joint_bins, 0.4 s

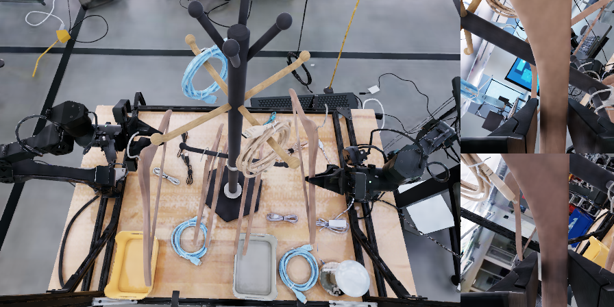R joints 38 43 51 -7 36 61, -83 -180 396, -2 100 -1, 51 1 -86, 19. L joints 9 39 56 -17 10 61, 5 191 425, -4 -100 2, -49 0 -87, 18. Camera -308 11 1026, 42 1 -91, 2 -100 0

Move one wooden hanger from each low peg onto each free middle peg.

103 131 144 114 92 129 0 100 140 149 120 92 129 0
